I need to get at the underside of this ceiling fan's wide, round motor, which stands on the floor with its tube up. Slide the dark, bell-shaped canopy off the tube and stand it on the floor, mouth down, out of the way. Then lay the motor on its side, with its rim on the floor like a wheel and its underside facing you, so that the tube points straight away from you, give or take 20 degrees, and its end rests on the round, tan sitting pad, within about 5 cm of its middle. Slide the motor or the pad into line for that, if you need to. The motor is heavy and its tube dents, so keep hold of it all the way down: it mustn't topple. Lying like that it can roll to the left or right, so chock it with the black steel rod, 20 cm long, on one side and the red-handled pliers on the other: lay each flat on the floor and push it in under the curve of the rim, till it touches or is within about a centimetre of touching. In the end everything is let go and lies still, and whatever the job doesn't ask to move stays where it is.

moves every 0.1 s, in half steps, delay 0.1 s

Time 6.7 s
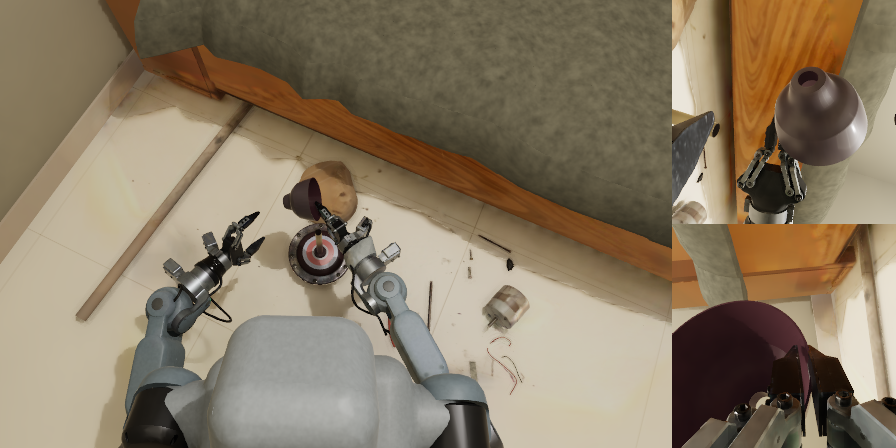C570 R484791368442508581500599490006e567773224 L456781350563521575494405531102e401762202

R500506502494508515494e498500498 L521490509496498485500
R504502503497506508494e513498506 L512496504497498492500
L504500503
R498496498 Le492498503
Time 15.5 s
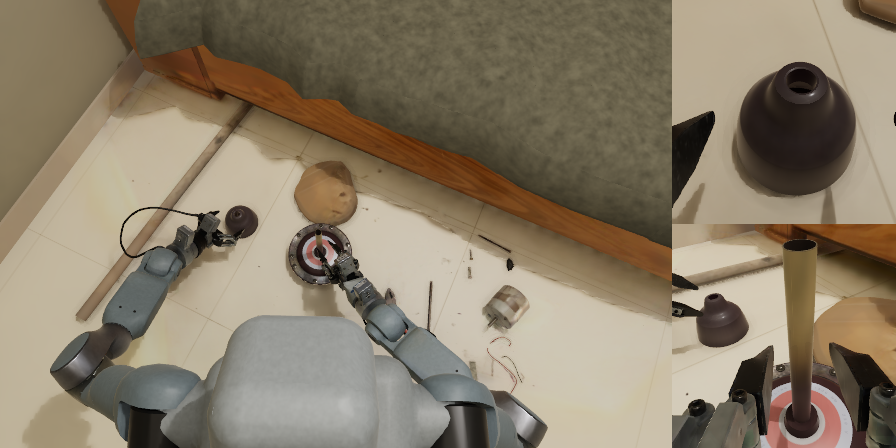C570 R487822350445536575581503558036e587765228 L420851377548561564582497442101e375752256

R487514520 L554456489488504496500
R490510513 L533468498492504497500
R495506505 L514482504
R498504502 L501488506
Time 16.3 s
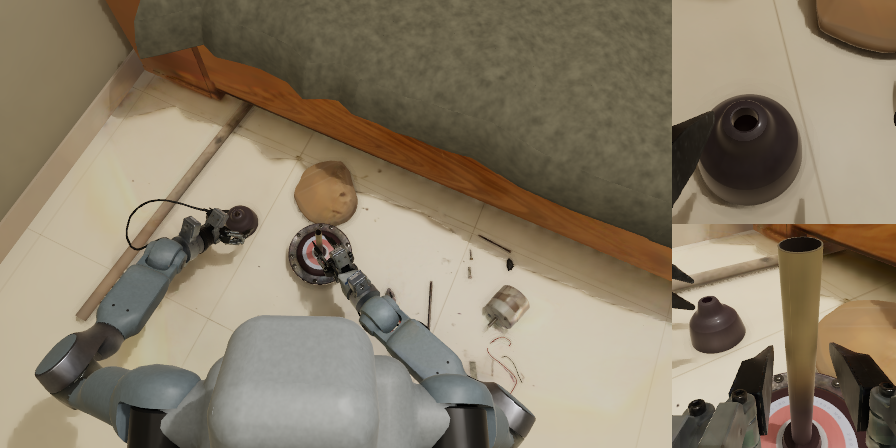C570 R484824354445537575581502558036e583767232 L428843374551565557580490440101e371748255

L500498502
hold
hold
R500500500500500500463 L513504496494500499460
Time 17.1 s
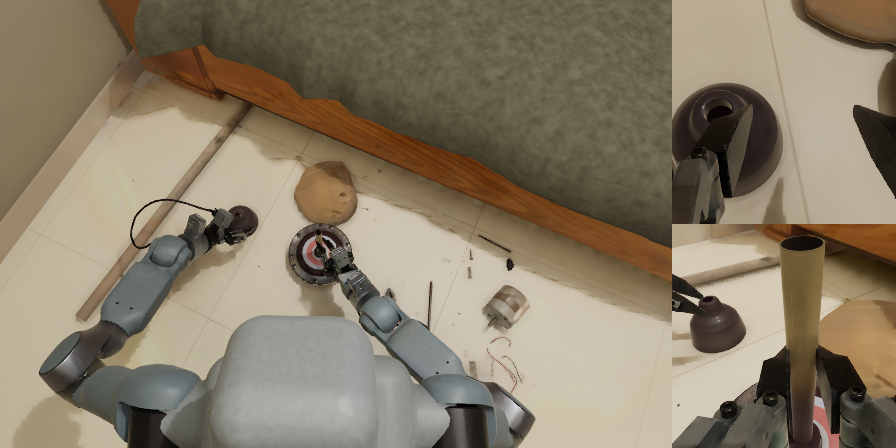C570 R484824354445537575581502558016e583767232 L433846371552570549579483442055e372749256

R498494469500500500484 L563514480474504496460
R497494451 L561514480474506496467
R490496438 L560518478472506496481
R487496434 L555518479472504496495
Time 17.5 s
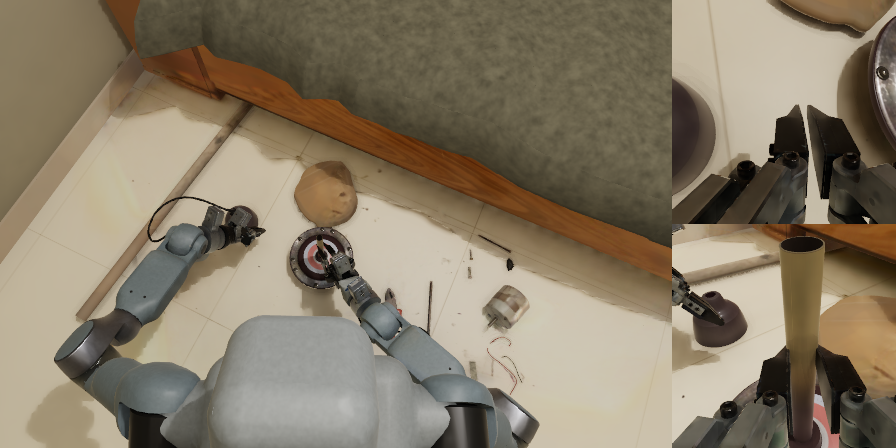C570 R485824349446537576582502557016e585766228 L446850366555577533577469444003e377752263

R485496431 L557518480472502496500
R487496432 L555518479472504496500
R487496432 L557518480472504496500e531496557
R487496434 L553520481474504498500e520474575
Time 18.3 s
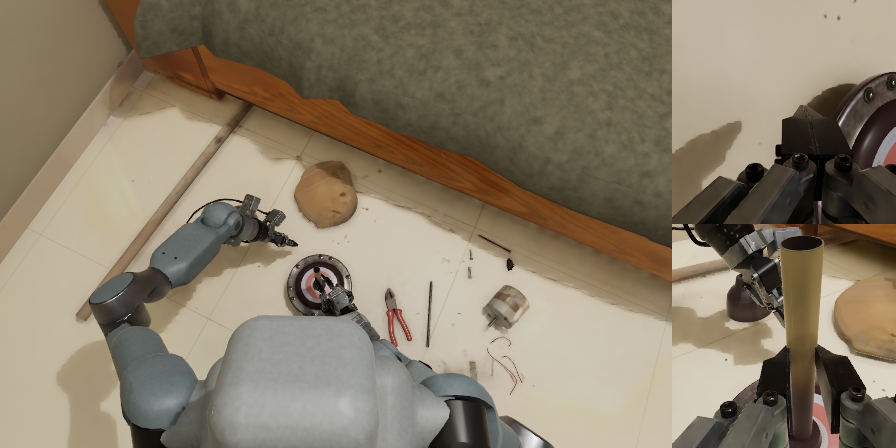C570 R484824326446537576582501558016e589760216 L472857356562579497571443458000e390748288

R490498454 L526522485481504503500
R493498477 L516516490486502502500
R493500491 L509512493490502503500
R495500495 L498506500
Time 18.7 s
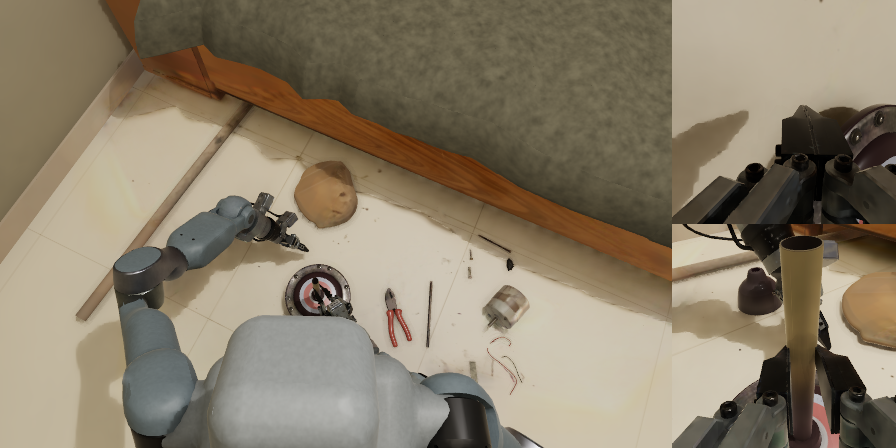C570 R483824320446537576582502558016e589759211 L478860352562578486570438464000e398743299

R495500495 L498502502
R495500495
R495500495
R495500495
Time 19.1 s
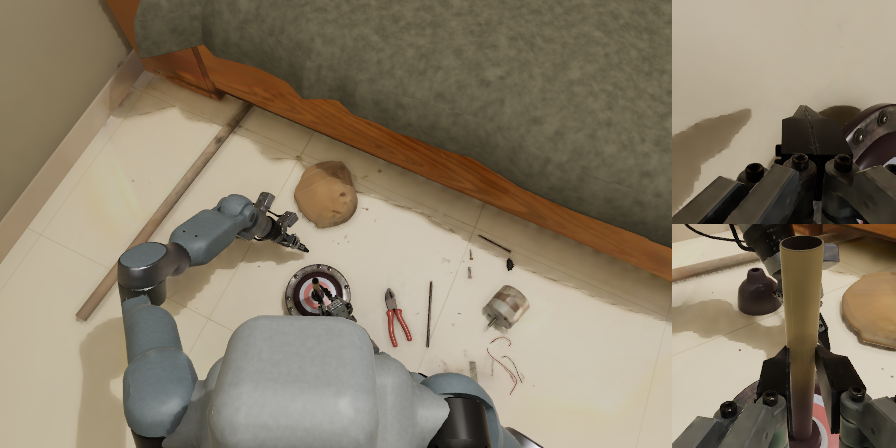C570 R483824320446537576582502558016e589759212 L478860352561578485570438464000e400742301

R495500495
R495500495
R495500495
R495500495
R498496512484498502490 L511514493
R500494530469498504490 L522528485
R505490551466500501490 L534544476
R511490568468502500490 L534550474e540516505
R515492583468504500490 L525540481e533508509
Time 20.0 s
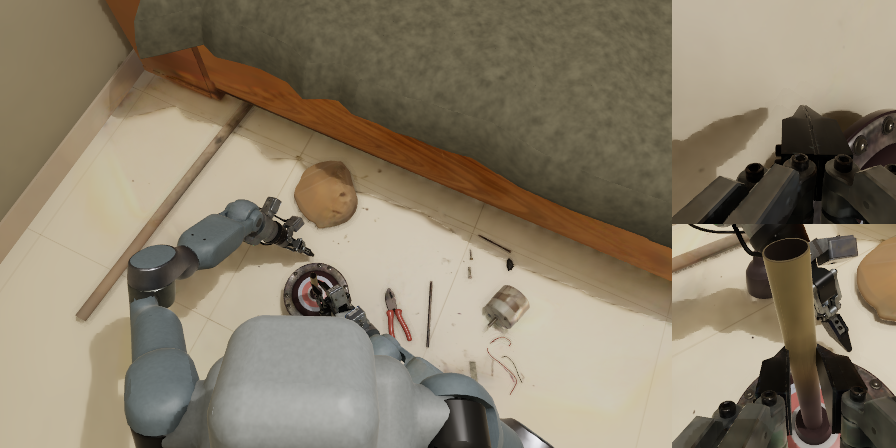C570 R482824324443551565580517557017e590760216 L484865350562577485570438465000e404745301

R518498587466504499490 L508530485
R521504586468502500490 L503518496
R523510584470502498490 L505514495
R524514576472504496490 L503508492
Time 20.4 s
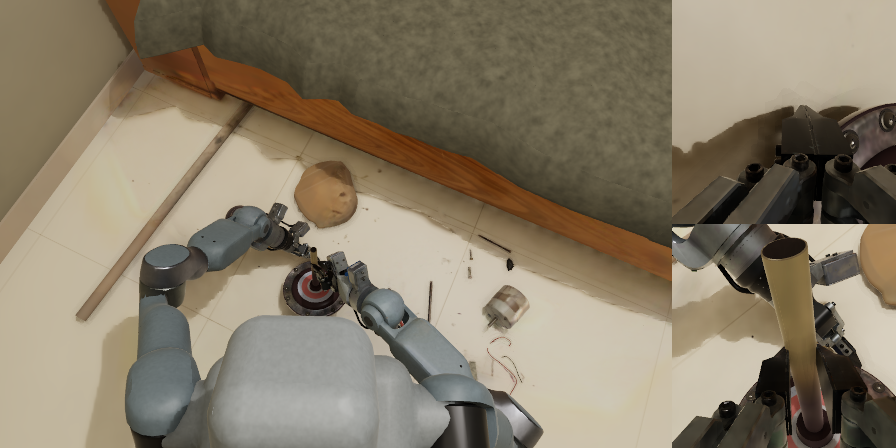C570 R481824338441564549579533552017e586765230 L486870348561578485570438464000e408746302

R527516568474504496490e530480623 L501506490e505490511
R526518558478504495490e549462626 L502504488e504486515
R526518548483502494490 L498506486
R518516543484500496490 L500506486
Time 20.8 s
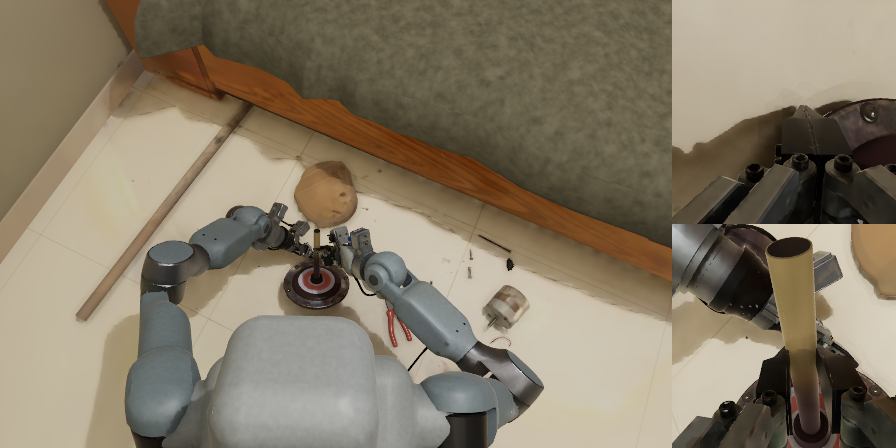C570 R483826348441572537579543544016e588763251 L487870349561578486570438465000e409745304

R519516541484502496490e522460588 L502506486
R518514543484502496490e518456587 L502504486
R516512543486500496490 L502504486e505490511
R516510543488502496490 L502504488e506486513
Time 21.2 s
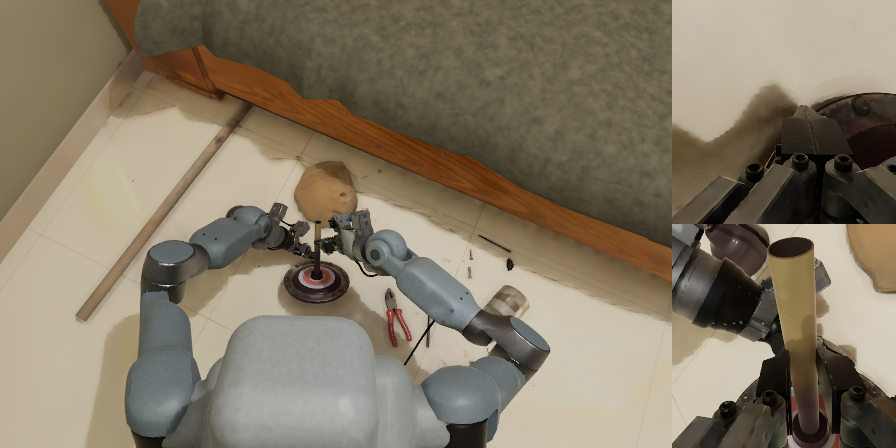C570 R483829353441576526579548539016e591756267 L487871349561578486570438465000e410744304

R516510545490506497490e500466561 L500504488
R520514549492508497490e499468554 L500504488
R523516552492508499490 L500504488
R524522558492510499490 L500504488
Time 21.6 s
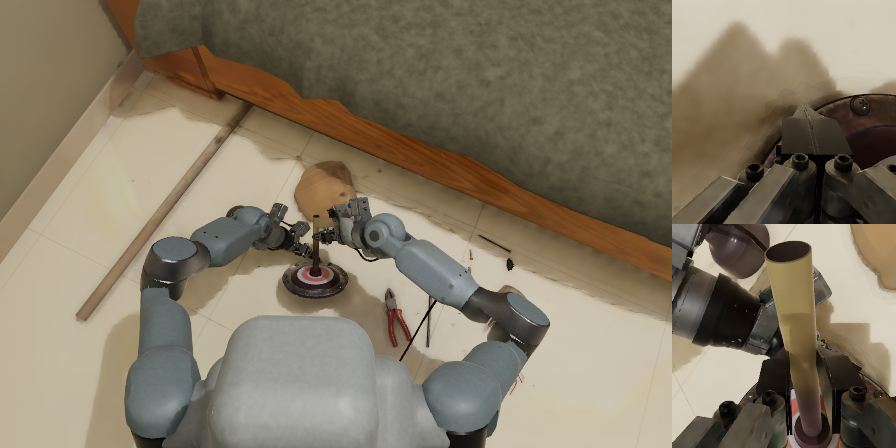C570 R482830357439577519578553534016e590751278 L487871349561578486570439464000e410743306

R524528562490512501490 L500504488
R523540570490518501490e475482547 L487498504e510486514
R524550578490522503490e469486546 L473492521e516484518
R525560582492526503490 L434480537
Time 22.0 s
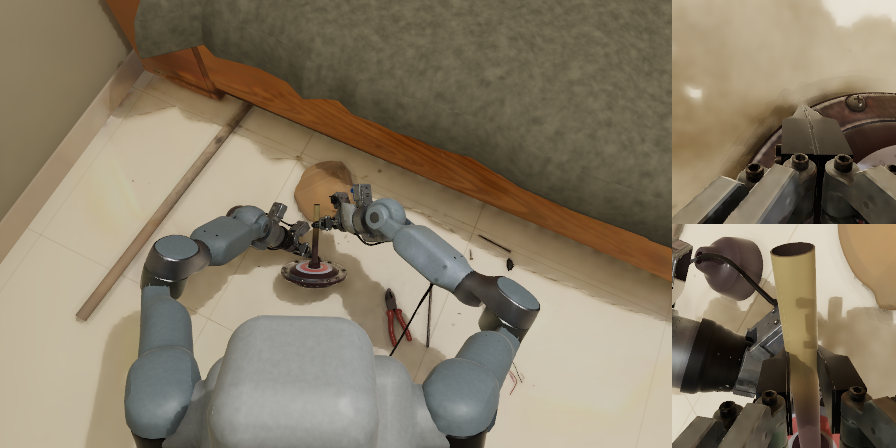C570 R481833368437575518577559524016e585750286 L486870349562577484569437465000e410741307

R523564582490528503490 L406466552
R520570577492534503490 L380456554507494505500
R520574575494540501490e444512523 L371452545511492508500
R523576566496540497490e447512519 L370454508518486513500
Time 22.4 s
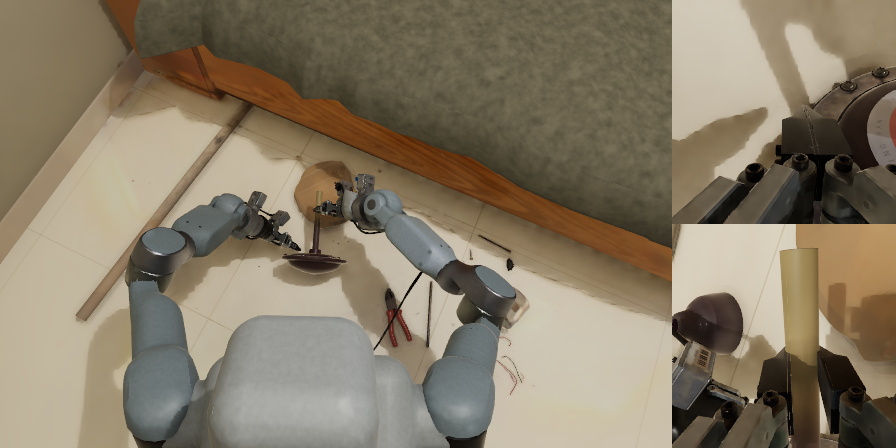C570 R482844383437573527577564504015e574752291 L468864355560579486571439465000e402735307

R522574558497536494490 L377456485526478516500
R520568545493532493490 L400458436528474516500
R521562535491528495490 L421460410530474516500
R519548523493520495490 L447468398526476514500
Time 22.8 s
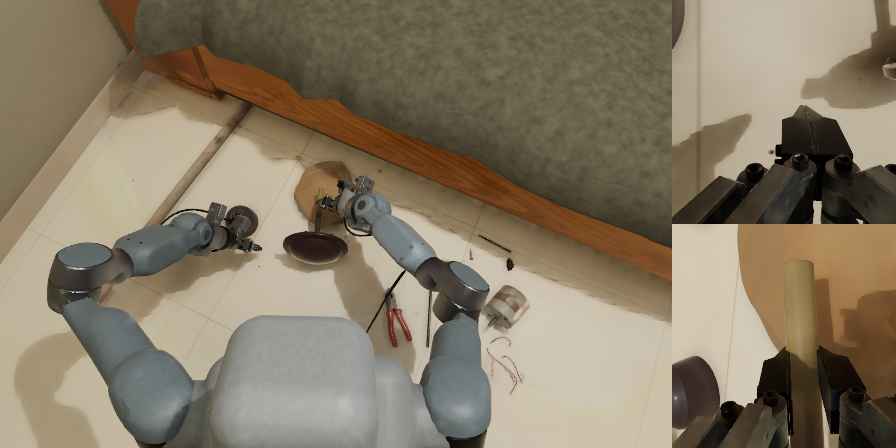C570 R483857393446575537577562484016e563754294 L440857352547587512585458468000e374721294

R518538517495514493490 L459478402524478513500
R516526512495510495490 L476488424517484510500
R515518508494506497490 L482496443511488508500
R513510506 L491496479506494503500e487502474
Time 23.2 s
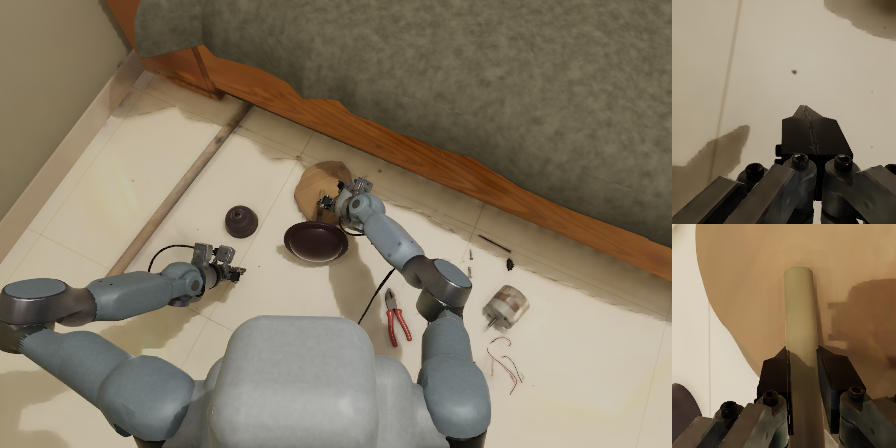C570 R484863396450578538576560476016e555755296 L431854336536588531592472474000e360715277

R516508504 L493500489e494504483
R516508502 L495498507
R516506502 L495498505
R516506502 L494500503
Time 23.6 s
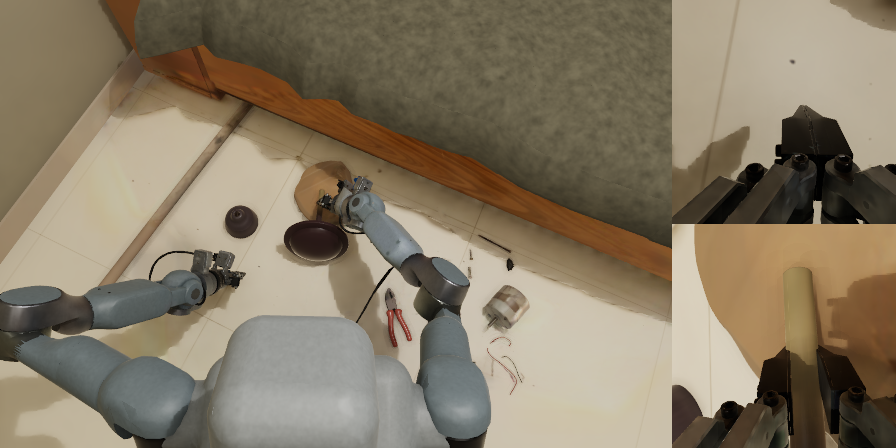C570 R484864396450578538576560476015e554755297 L431854333535588533593472475000e359716275

R516508502 L493500505
R516508502 L493500505
R516506502 L494500503
R516506502
R516508502
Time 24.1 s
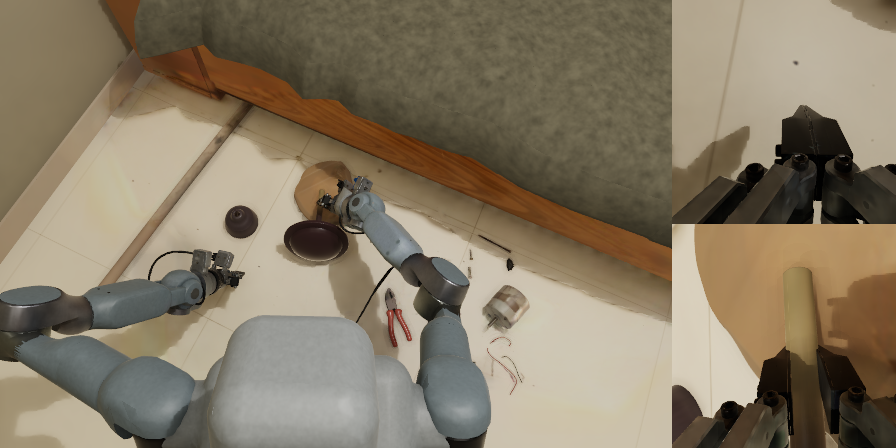C570 R484864396450578538576560476015e554755297 L430854334535588533593472475000e359716274

R516508502
R516506502
R512504502501504496527
R510502503501504496527
R506494501500502498523
R506488497498500498508
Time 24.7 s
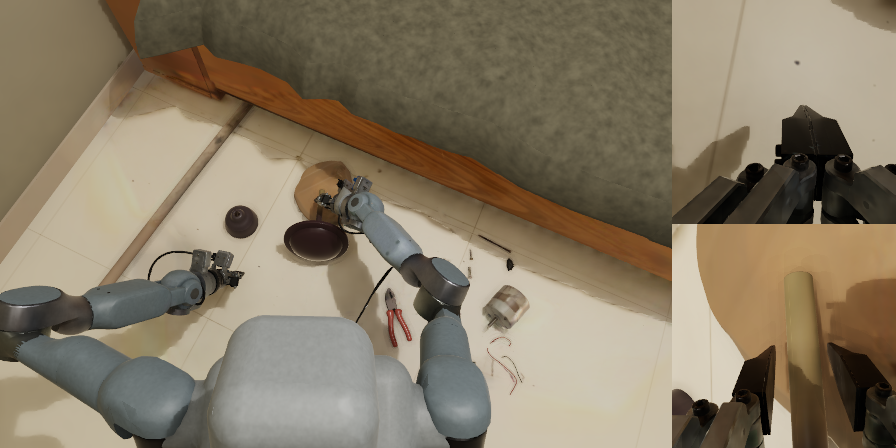C570 R484863397452578539576560475037e555755296 L430854334535588533593472475000e359716274

R522470489
R529452482
R552434461504498499500
R567424441507496495500e632482448
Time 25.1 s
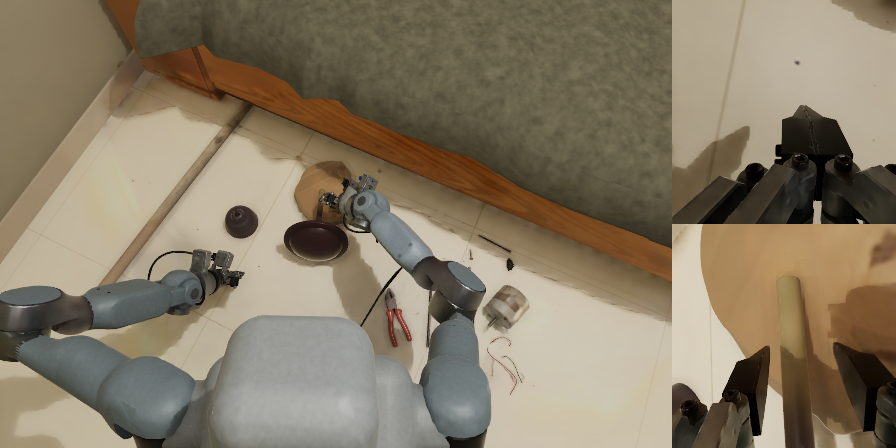C570 R490857394453580539578558475041e565754293 L430854334535588533593472475000e359716274

R577430422507492491500e634474438
R573438411510488487500
R573446407512488487500
R577448408510490487500
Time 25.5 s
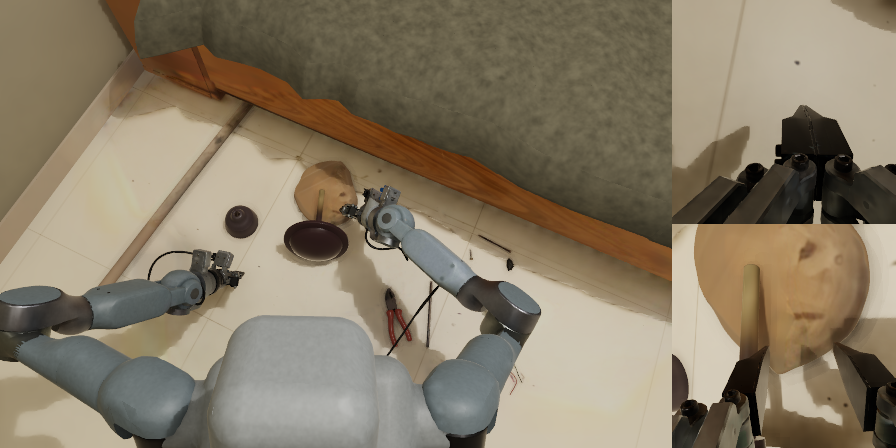C570 R507845380458581541583553482041e590749281 L430854334535588533593472475000e359716274

R581448408510490485500
R579446408510490485500
R580452404510490485500e579442412
R578456402510488485500e571436411
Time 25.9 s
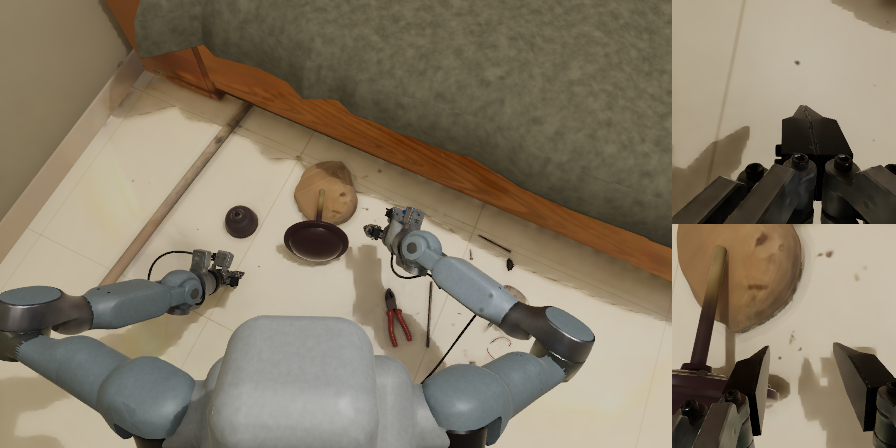C570 R525835362464582545589544491041e609739266 L430854334535588533593472475000e359716274

R571474393512488484500
R566488388515488482500
R544520371511486481500
R532540369511486481500
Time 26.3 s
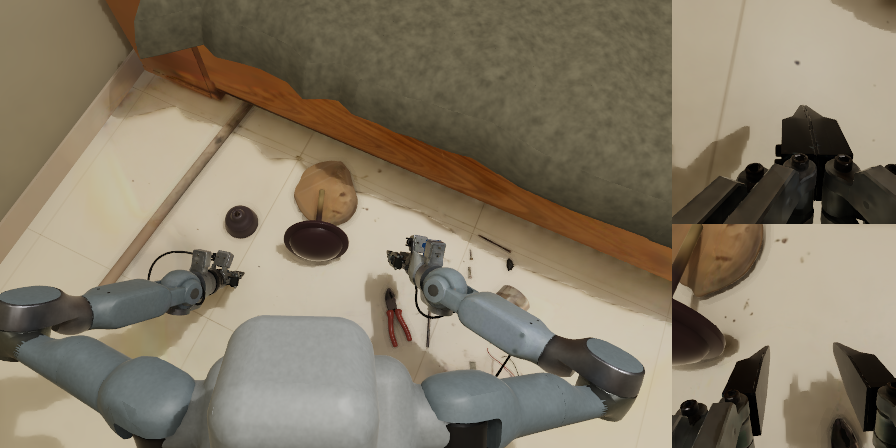C570 R541831343471581551595533502041e620726250 L430854334535588533593472475000e359716274

R514560369511488481500
R510574370509490481500
R501580373509490481500e488534458
R505584378509490481500e482544455
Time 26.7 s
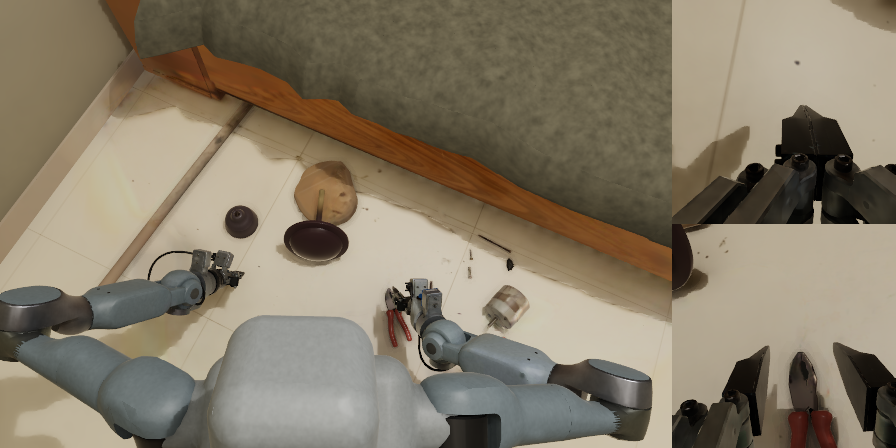C570 R544841320477579557597518514041e622725242 L430854334535588533593472475000e359716274

R507576392506492483500
R511564407506492485500
R509544437506496489500
R510534453501498492500
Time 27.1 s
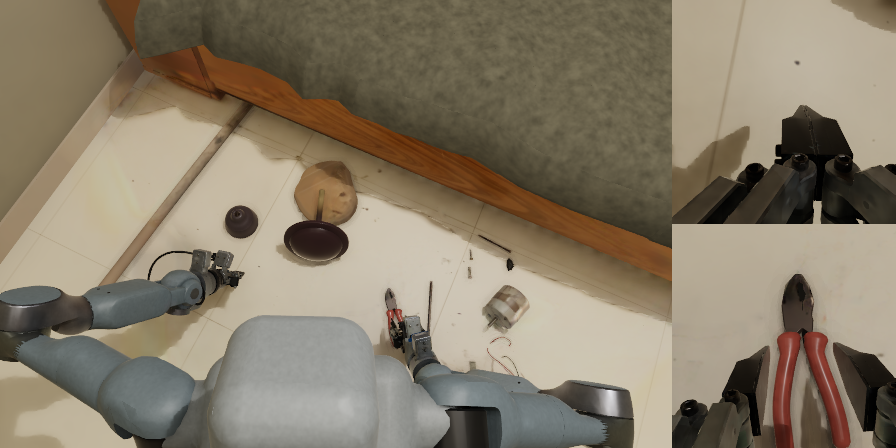C570 R544854301481577561597507521041e618732236 L430854334535588533593472475000e359716274

R507514481
R507504495
R504500503
R504500503
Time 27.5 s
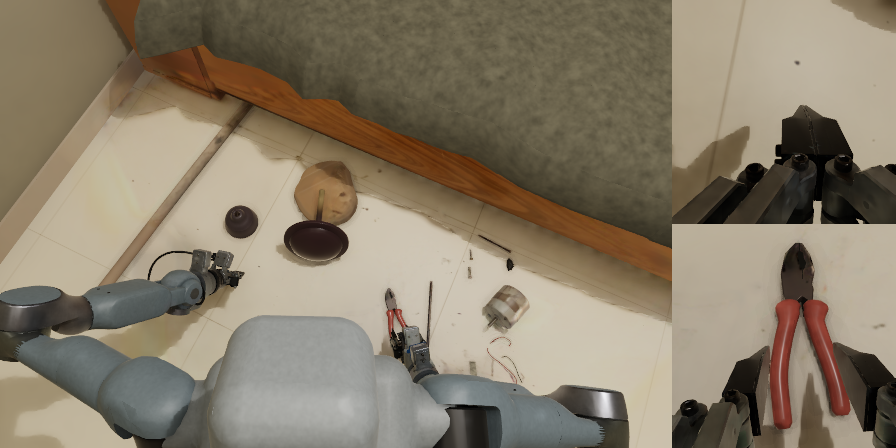C570 R544857296483577561597504522041e617734235 L430854334535588533593472475000e359716274

R504498503
R504498503
hold
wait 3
R498516512500500500526
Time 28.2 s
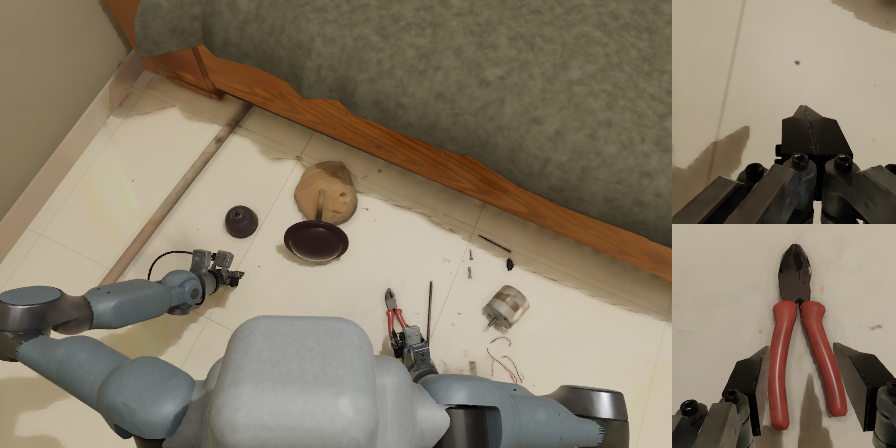C570 R545857297483577561597504522041e617734235 L430854334535588533593472475000e359716274

R495534524500500500526
R493548535500500500519
R497552540500500498505
R499542534
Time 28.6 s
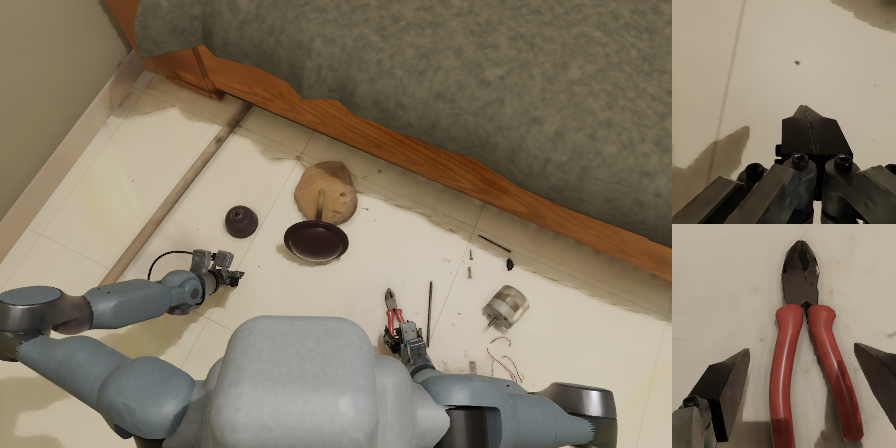C570 R543863301482577561597505522066e614739236 L430854334535588533593472475000e359716274

R501532524
R502522514
R503516510
R501508506
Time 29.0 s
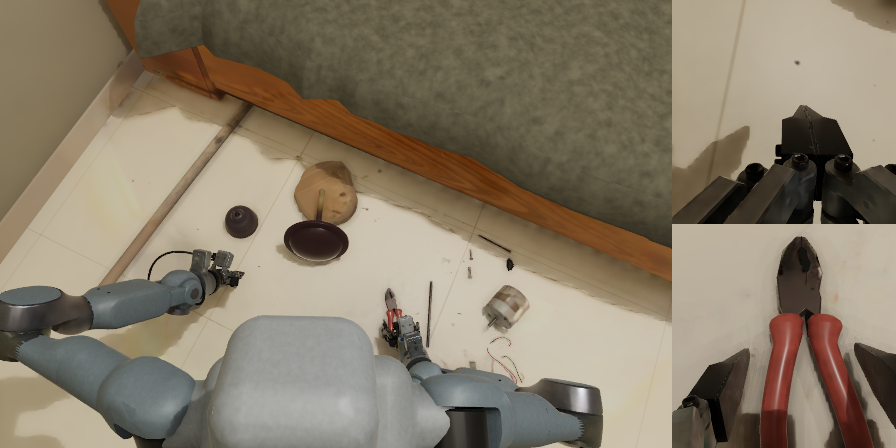C570 R543869305483577561597504522067e611743237 L430854334535588533593472475000e359716274

R499504504
hold
hold
hold
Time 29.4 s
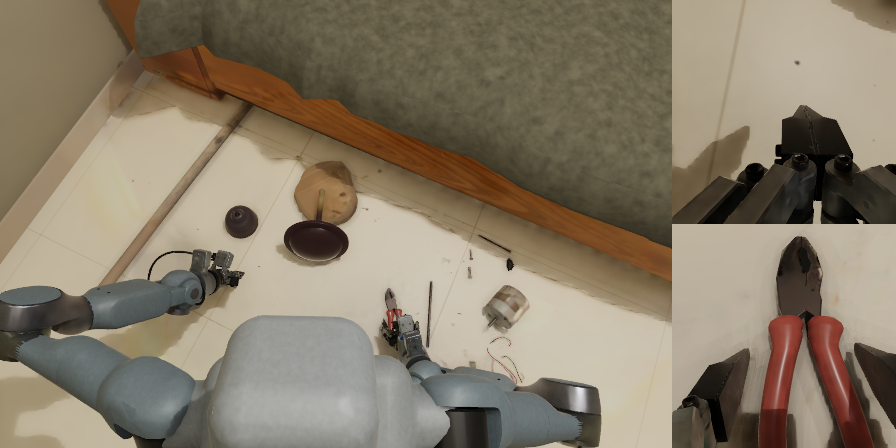C570 R543869306483577561597504522067e611744238 L430854334535588533593472475000e359716274

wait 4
R500500500500498500460
R500500500500498500460
R502500498500500500467
R502500498500500500479
